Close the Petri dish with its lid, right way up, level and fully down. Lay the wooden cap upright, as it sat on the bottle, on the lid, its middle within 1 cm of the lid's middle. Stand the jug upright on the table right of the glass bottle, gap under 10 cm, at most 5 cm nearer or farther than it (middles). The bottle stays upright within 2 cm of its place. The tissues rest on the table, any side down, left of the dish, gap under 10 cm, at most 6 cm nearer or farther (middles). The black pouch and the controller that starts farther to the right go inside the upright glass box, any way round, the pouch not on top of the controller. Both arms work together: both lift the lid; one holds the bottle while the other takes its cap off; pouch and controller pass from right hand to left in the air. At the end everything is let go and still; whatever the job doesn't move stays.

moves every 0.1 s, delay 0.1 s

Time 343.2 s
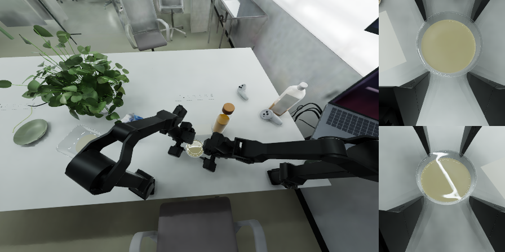C563 R519648290442578522536500593073 L497649296536593487466500406061

L502500498
R498499500 L502500498
R498499501 L502500498
L502500498
L501500498
R498499500 L502500498
R498499500500500501514 L502500498499501499526
R499499501501500501513 L502500498499501499526
R499499501501500501508 L502499499500501499515
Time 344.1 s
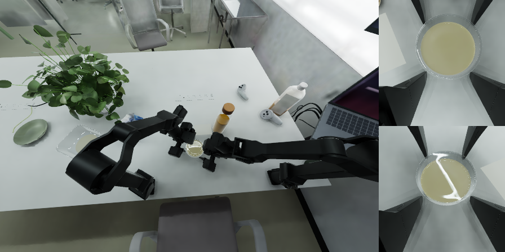C563 R518648290441577523536500593083 L498648296537592485465499406080

hold
hold
hold
hold
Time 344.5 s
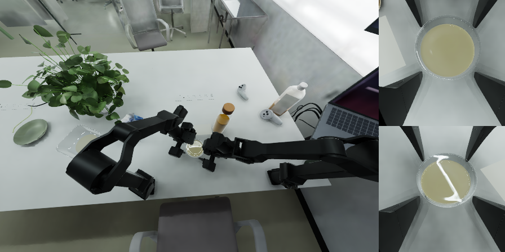C563 R518648290440577523536500593086 L498649296537592485465499406087

R509480496 L498482500501499500500
R519461492 L497464502502498500500
R514464494 L499471502503497499500
R505478498 L501489500503496499500
R500484500 L502499501503496499500
